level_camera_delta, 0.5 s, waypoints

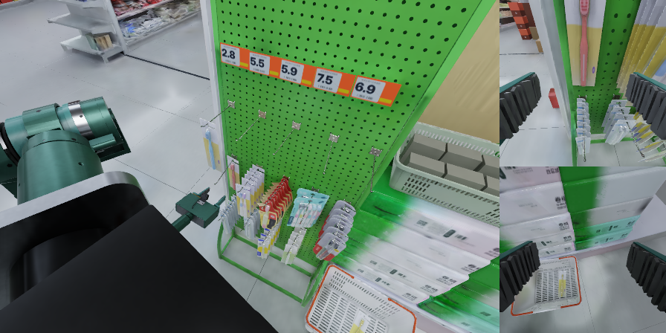R 732 765 30, 50 67 55, 73 2 -69, 80. L -148 869 615, 50 28 82, 85 1 -52, 80. Base. Head 42 48. Camera 1601, 0 74 67, 100 -1 0

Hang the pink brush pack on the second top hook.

R500500500 L571499616500500500501 B500500499
